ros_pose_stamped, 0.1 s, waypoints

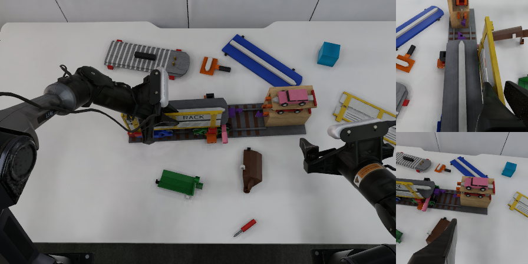R 242 -262 234, 75 14 -65, 18 -98 0, 99. L 341 65 144, 2 -71 -70, -100 -4 1, 21. Camera 11 5 845, 38 0 -92, -2 -100 -1
right_pose: {position: {x: 0.2423, y: -0.2625, z: 0.2338}, orientation: {x: -0.903, y: -0.081, z: -0.419, w: 0.039}}
right_gripper: {position: 0.0991}
left_pose: {position: {x: 0.3412, y: 0.0647, z: 0.1444}, orientation: {x: 0.666, y: -0.638, z: 0.274, w: 0.271}}
left_gripper: {position: 0.0215}

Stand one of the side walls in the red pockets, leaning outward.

right_pose: {position: {x: 0.2415, y: -0.2625, z: 0.2334}, orientation: {x: -0.903, y: -0.085, z: -0.419, w: 0.042}}
right_gripper: {position: 0.0992}
left_pose: {position: {x: 0.3354, y: 0.0633, z: 0.1478}, orientation: {x: 0.666, y: -0.640, z: 0.277, w: 0.264}}
left_gripper: {position: 0.0221}
